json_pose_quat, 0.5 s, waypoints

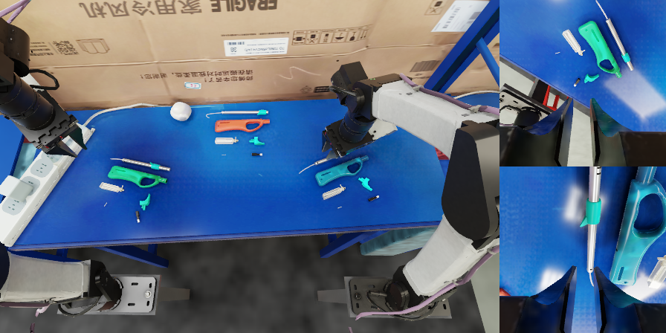R 335 -195 40, 10 -6 -99, -93 -37 -7, 19. L 270 357 189, 14 12 -98, 70 -71 1, 19. Camera 0 -5 702, 41 2 -91, 1 -100 -1
{"right": {"position": [0.335, -0.195, 0.040], "rotation": [0.004, -0.826, 0.560, -0.060], "gripper": 0.019}, "left": {"position": [0.270, 0.357, 0.189], "rotation": [0.028, -0.921, -0.380, -0.086], "gripper": 0.019}}

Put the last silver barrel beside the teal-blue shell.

{"right": {"position": [0.298, -0.262, 0.146], "rotation": [0.001, -0.884, 0.457, -0.098], "gripper": 0.018}, "left": {"position": [0.269, 0.357, 0.189], "rotation": [0.028, -0.920, -0.380, -0.086], "gripper": 0.018}}
